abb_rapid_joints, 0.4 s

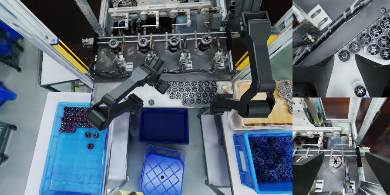R joints 0 69 73 -44 -1 0, 349 -219 416, 76 2 -64, 2 -100 -1, 86. L joints -38 54 30 -48 0 0, 148 108 189, 25 -19 -95, -61 -79 0, 44. Camera -187 64 1022, 28 11 -95, 3 -99 -11
T_ROB_R: MoveAbsJ [0.4,69.0,73.2,-44.2,-0.7,-0.3], vmax, fine, tool0;
T_ROB_R: g_MoveTo 85.8;
T_ROB_L: MoveAbsJ [-37.7,53.5,30.3,-48.5,-0.1,0.1], vmax, fine, tool0;
T_ROB_L: g_MoveTo 43.8;

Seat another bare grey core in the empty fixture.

T_ROB_L: MoveAbsJ [-37.3,53.8,26.5,-44.4,0.4,0.7], vmax, fine, tool0;
T_ROB_L: g_MoveTo 44.7;
